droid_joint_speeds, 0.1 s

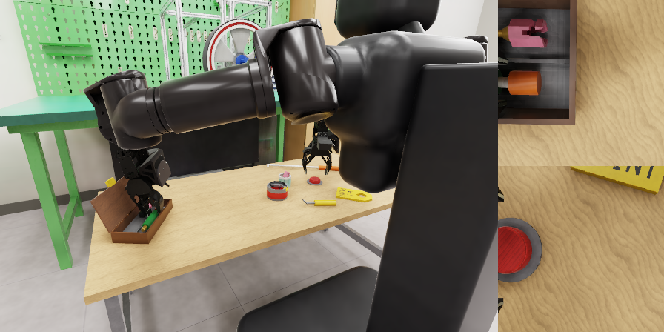R joints -77 -51 99 -92 15 -15 70, 458 -224 -274, 1 0 -100, 50 86 1, 80. L joints -64 62 -76 -78 46 70 -43, 448 442 -291, 3 -20 -98, -47 -87 16, 29. Camera -348 493 120, 85 -42 -33, -44 -90 0

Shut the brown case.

[0.00, 0.00, 0.00, 0.00, 0.00, 0.00, 0.00, 0.29, -0.23, 0.11, -0.03, -0.13, -0.12, 0.14, -0.23, 0.75]
